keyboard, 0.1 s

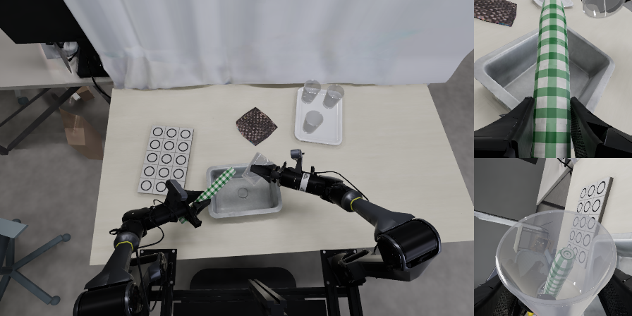R 78 774 266, -92 21 34, 31 91 27, 63. L -93 838 188, 76 49 43, 61 -30 -73, 31. Camera 981, 2 93 36, 100 -2 0

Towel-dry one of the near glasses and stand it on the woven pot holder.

R> r1 w1 x41 L> x31
